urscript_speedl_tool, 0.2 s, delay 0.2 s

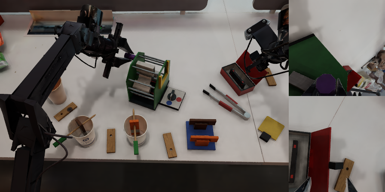R 356 583 546, 5 81 58, 86 -33 39, 38. L -69 584 566, 60 72 35, 31 -61 73, 18. Camera 711, -3 82 57, 100 4 0

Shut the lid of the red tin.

speedl(in_tool([0.000, 0.000, 0.000, 0.00, 0.00, 0.00]), a=5) # right
rq_move(146) # right
speedl(in_tool([0.000, 0.000, 0.000, 0.00, 0.00, 0.00]), a=5) # left
rq_move(238) # left
